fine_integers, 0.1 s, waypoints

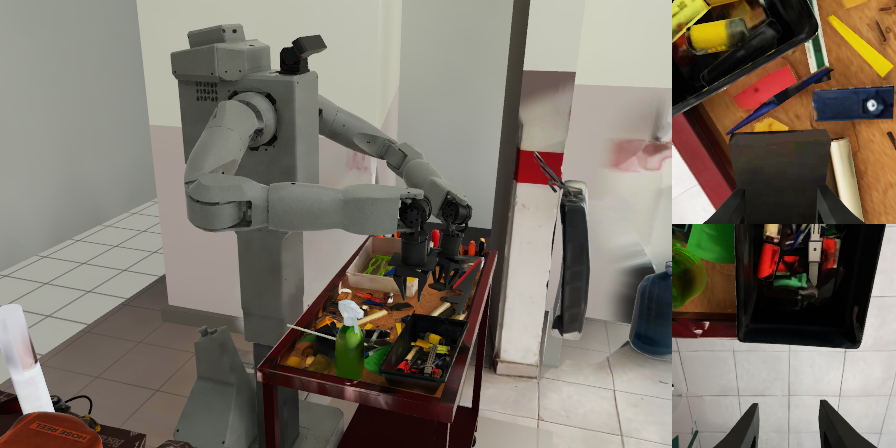R 560 -426 270, 0 2 -100, 100 1 0, 31. L 578 -89 148, -9 -28 -95, -86 51 -7, 33. Base. Head 0 58. Camera 810 -1667 903, -31 89 -34, 94 33 0
56038,-42622,26954,-21944,-22255,-244,3113,57838,-8893,14780,14192,-25305,3006,3297,0,0,0,0,10095

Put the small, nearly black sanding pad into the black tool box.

55940,-42629,26891,-22004,-22266,-277,3204,58387,-15597,14884,16749,-23272,3603,2783,-1,0,-10,0,10018
